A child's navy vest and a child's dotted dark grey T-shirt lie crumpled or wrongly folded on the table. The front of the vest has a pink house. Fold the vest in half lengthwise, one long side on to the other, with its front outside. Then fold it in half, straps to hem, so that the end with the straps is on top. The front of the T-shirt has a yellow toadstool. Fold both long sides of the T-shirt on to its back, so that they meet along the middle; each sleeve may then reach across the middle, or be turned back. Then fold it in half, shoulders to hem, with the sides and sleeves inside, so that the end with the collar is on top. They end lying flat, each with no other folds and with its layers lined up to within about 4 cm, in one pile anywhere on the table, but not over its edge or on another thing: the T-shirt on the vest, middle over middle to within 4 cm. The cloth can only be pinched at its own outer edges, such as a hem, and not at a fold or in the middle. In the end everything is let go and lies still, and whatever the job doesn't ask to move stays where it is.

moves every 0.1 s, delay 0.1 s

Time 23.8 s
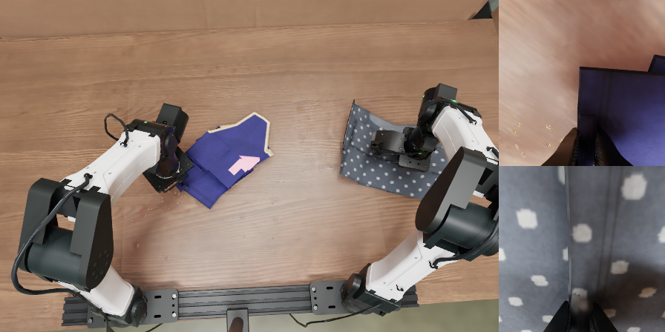C572 R604705316516599494529501596012 L454706303499600493577505563012

R468496511500503500490 L450488503504523500490
R464494514501504500490 L449488505504523502490
R465493515502506500490 L447489507504522504490
R465493516502508499490 L446489508503522506490
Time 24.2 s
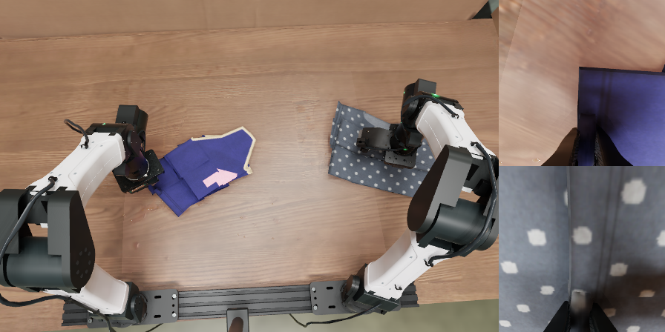C572 R595705318516598492528503596012 L438706303500600492587504549012

R464493514502513499490 L443489510502521508490
R464494512502517499490 L442489512502520509490
R464495508503524500490 L440490515503518509490
R463496506503530500490 L439490515503517509490
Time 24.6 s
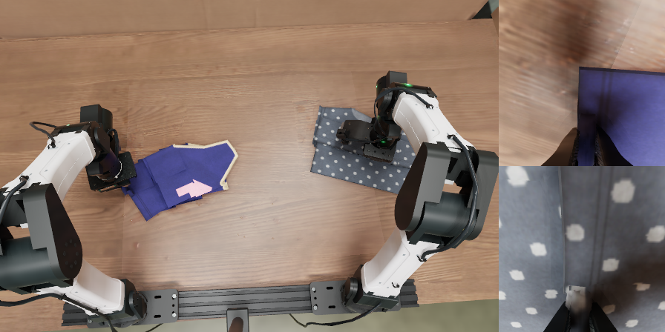C572 R583703321516598490536504593012 L421706303496600492594507534012

R462497504503534500490 L438491514503515507490
R460497504503536500490 L438492514503514506490
R461498500502537503490 L438493513503513505490
R462498497501538505490 L439494512503513505490
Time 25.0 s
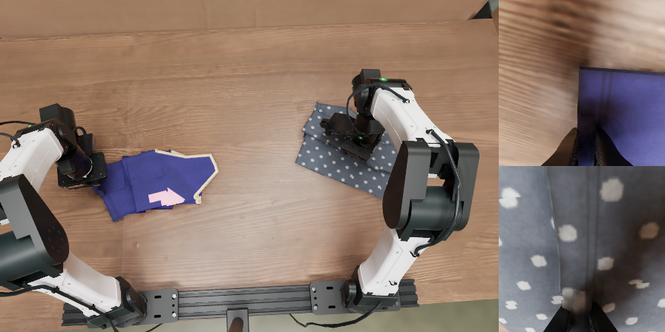C572 R572703320514598485561503580012 L403706304493599493597509523012

R464499491500539508490 L457494510502510505490
R465500487498539511490 L475494507502508504490
R464501481497538513490 L488493506501505504490
R463502475495538514490 L492494507502503503490
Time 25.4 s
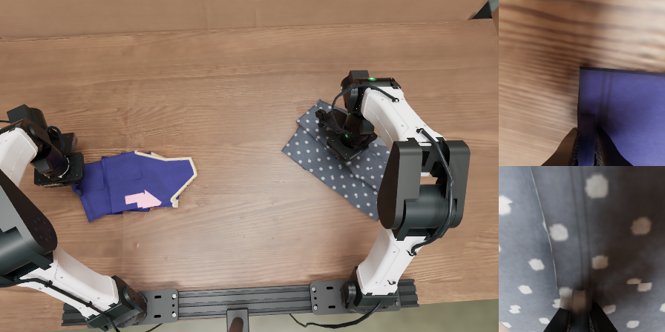C572 R563704318503598481584508554012 L392706305491599494598509516012

R462499475495538514490 L493494507502502503490
R462496477496538515490 L493493507502501503490
R470496485497528512490 L493494506502500503490
R479496491498517508490 L494494505502500503490
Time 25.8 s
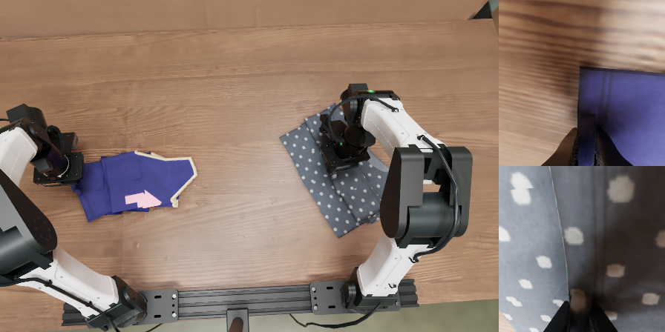C572 R555705310484596477595521521012 L392706305491599494599510514012

R487497496499509504490 L495494505502500503490
R491497497500505503490 L496494504
R493497497501503502490 L497495504
R493497497501502502490 L498495504
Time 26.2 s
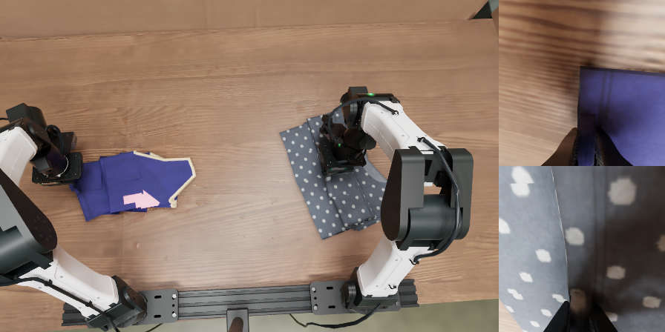C572 R552705309478595477596525511012 L391706305489599494598512513012

R495497497 L499495504
R497497499 L500496503
R499497501 L500497502
R499497501 L500497501
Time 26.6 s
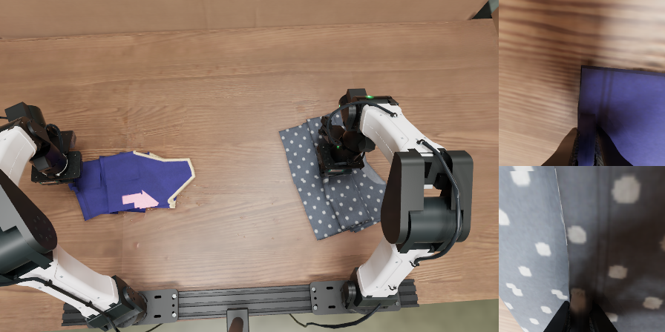C572 R551705308476594477596526510012 L390706306488599495598512514012

R500498501 L500497501
R500498501 L500497501
L500497501
L500498501
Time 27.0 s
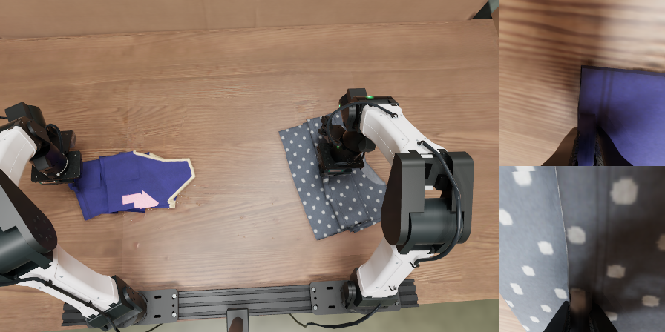C572 R551704308476595478596526510012 L390706306488599495598512514012

L500498501
L500498500
L500498500
L500498500
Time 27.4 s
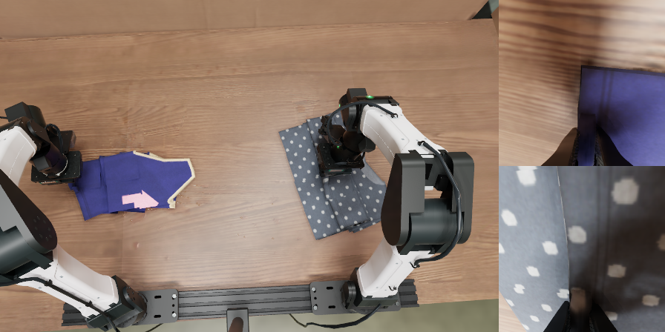C572 R550704308476595478596526510012 L390706306488599495598512514012

hold
hold
hold
hold
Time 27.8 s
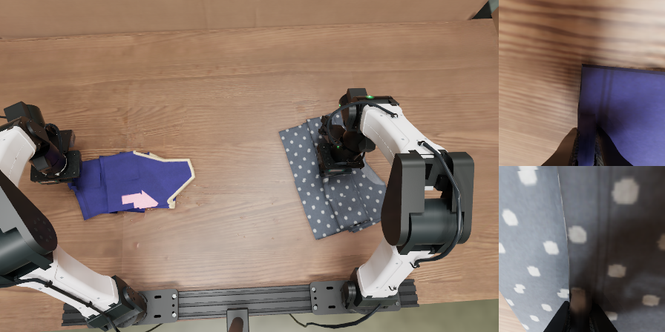C572 R550704308476595478596526510012 L390705306488599496598513514012

hold
L501500499500500499521
L500500499500500499521
L501500500500500499516
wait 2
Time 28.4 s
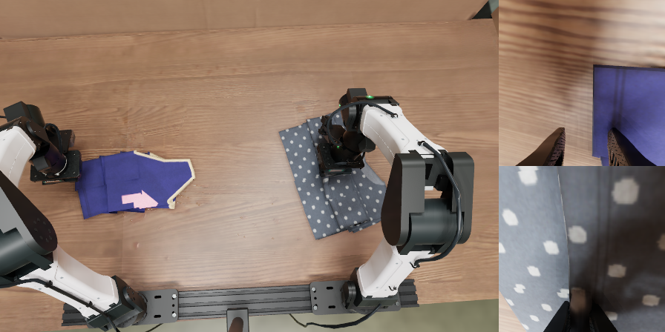C572 R550704308476595478596526510012 L390705306488599496598513514031

hold
L501497500500500499508
L501493500499500500508
L508474500500500500500
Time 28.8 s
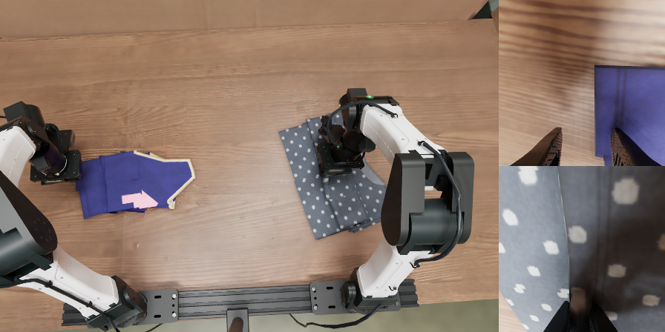C572 R550704308476595478596526510012 L390705306488599496598513514035

L514457503502499501500
L531452507506498503500
L547458511509497505500
L566476507509495503500
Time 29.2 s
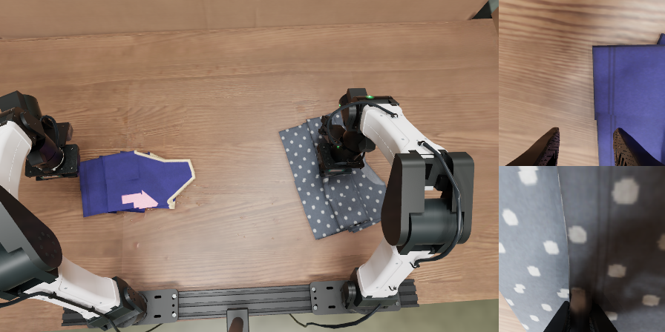C572 R550704308476595478596526510012 L396692307486599499598514513038

L575493501508492502500
L580506493507490500500
L578510495508488500500
L577509495509487498500
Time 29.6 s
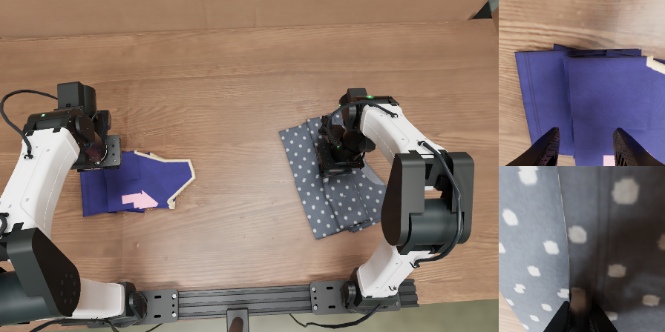C572 R550704308476595478596526510012 L423686311485598512598514513038

L575508497509486497500
L569513496509486496500
L563519496509486496500
L552530494507487496500
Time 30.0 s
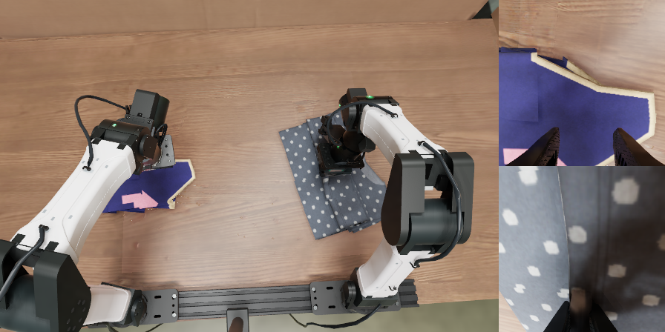C572 R550704308476595478596526510012 L451686314489596525598507518038

L544539494505488496500
L521536491499489499500
L503530488495491502500
L494520491496493503500
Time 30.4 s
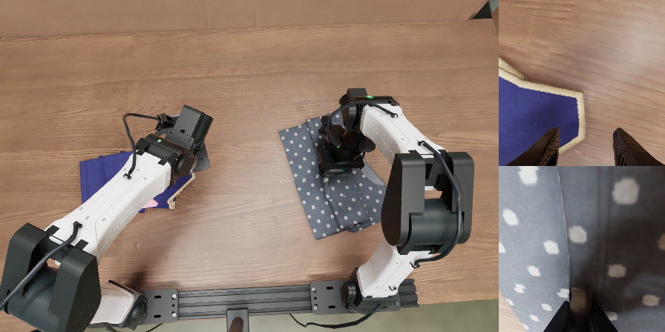C572 R550704308476595478596526510012 L467691315494594534597498525038

L493517492496496504500
L493518492496497504500
L493518492496498504500
L495515493496499504500
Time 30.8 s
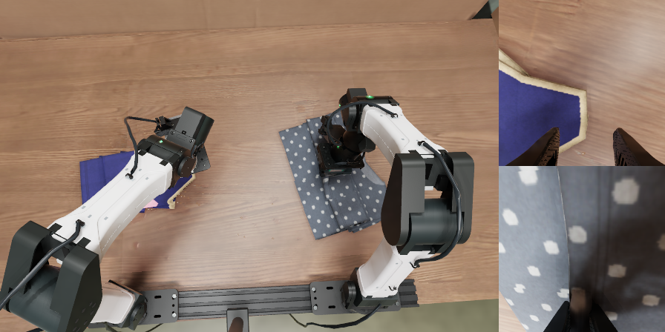C572 R550704308476595478596526510012 L466693314492594533596498529038

L497509496498499503500
L499503499
hold
hold
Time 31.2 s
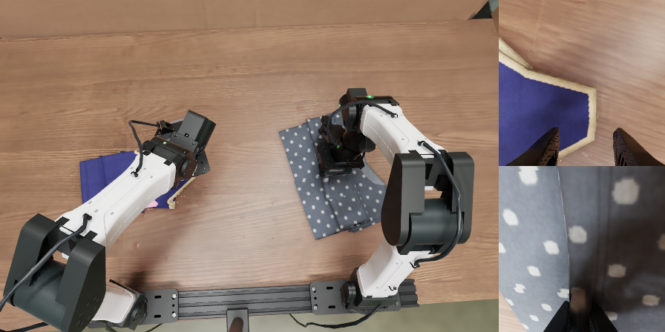C572 R550704308476595478596526510012 L465696313489594531595502530038

hold
hold
L501517502499501499487
L501534505499501499487
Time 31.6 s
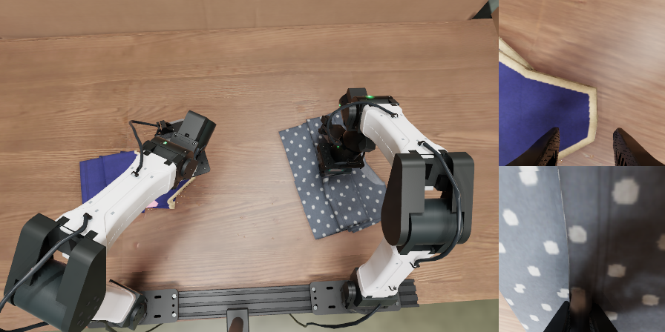C572 R550704308476595478596526510012 L465696313489594531595501530036

L499538501498501500493
L498531497497501501500
L499516499
L499510500
